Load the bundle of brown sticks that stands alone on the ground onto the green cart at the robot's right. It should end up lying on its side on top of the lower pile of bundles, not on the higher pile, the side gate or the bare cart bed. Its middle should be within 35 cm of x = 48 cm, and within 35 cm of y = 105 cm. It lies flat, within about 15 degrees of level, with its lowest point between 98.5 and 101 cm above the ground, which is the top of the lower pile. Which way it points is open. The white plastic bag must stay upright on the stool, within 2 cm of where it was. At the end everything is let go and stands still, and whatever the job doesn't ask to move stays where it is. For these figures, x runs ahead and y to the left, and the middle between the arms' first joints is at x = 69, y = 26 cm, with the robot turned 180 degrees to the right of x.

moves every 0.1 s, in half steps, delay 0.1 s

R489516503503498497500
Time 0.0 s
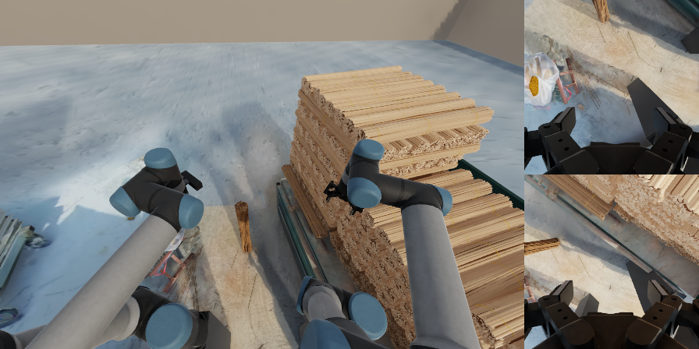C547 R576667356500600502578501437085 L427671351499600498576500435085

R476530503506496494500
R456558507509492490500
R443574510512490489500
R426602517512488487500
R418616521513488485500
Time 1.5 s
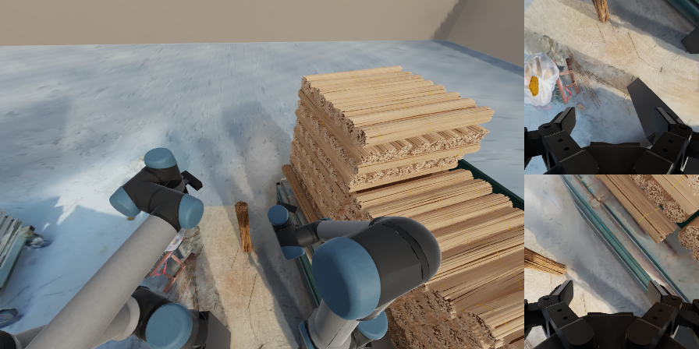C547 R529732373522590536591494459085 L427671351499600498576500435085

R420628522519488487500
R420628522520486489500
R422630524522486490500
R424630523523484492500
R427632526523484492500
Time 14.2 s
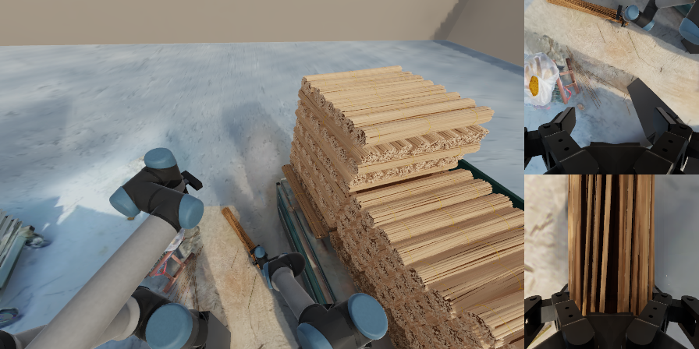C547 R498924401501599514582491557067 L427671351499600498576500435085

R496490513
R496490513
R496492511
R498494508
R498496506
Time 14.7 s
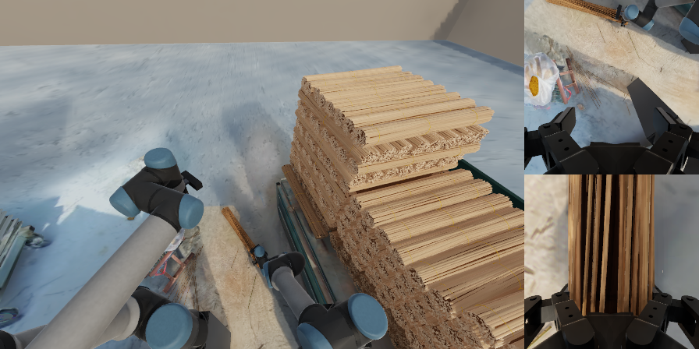C547 R497923402500599515582491557067 L427671351499600498576500435085

R499498504
hold
hold
hold
hold
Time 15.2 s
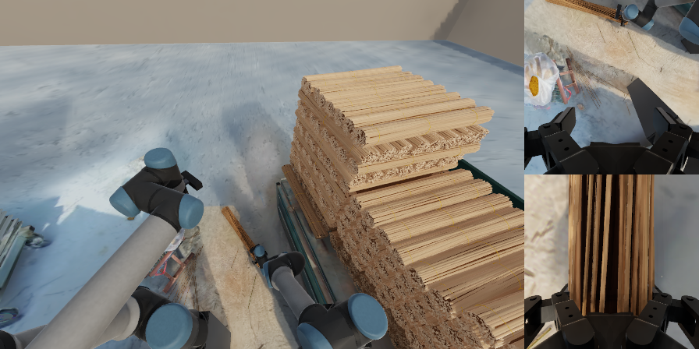C547 R497922403500599515582491557067 L427671351499600498576500435085

R502498494
R505494491
R507488483498500499490
R508484480
R514480467497502497490
R517478459495502496490
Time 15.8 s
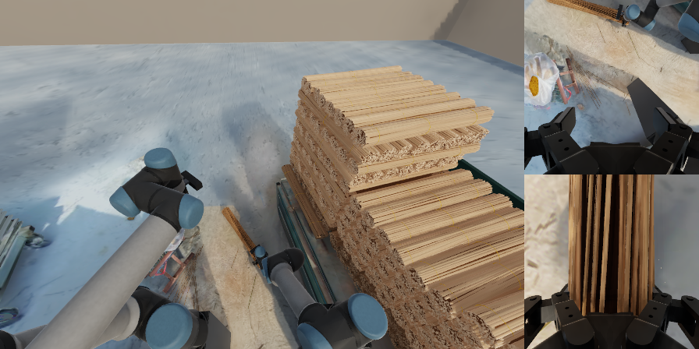C547 R499920400501599514582491556067 L427671351499600498576500435085

R524484442
R524490434499502498490
R531498420501502496490
R530500415504504495490
R532500409502504492490
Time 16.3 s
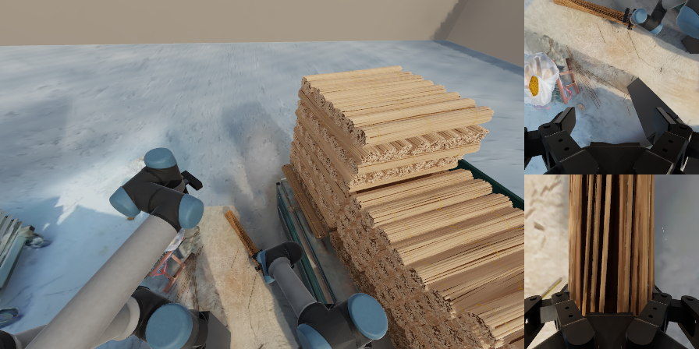C547 R504917387504599513583489555067 L427671351499600498576500435085

R530500409502504492490
R530500409499504491490
R530500409499504491490
R528500408495504488490
R528500408495504488490
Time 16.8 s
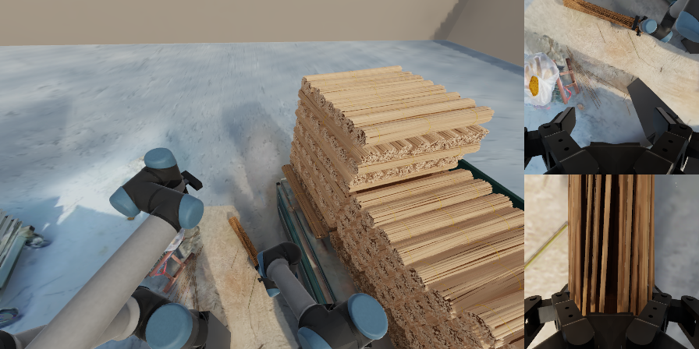C547 R512917367510598514584484551067 L427671351499600498576500435085

R529500406493504489490
R529502404493504489490
R527502404492504491490
R527502404492506493490
R529502400489506495490
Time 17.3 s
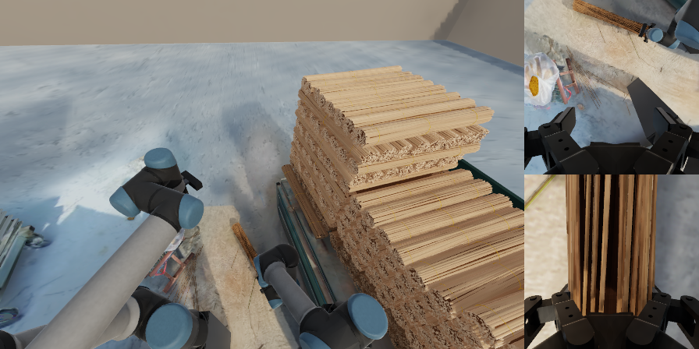C547 R518917346519598509585479548067 L427671351499600498576500435085

R530502396489506495490
R527508404493504496490
R526512410495504496490
R523520424
R521522431498502499490
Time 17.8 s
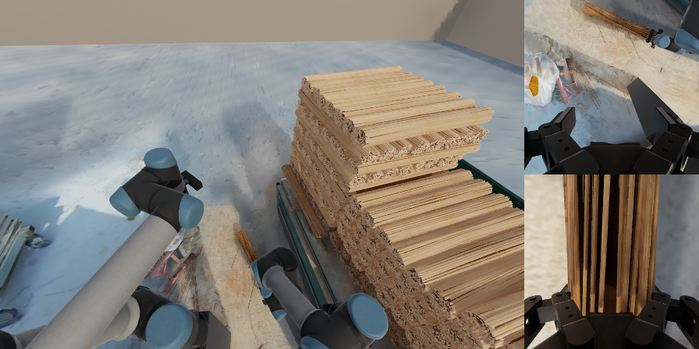C547 R522918330521598504586479546067 L427671351499600498576500435085

R517524445
R514520454
R511516466500500500490
R511512472
R506508479
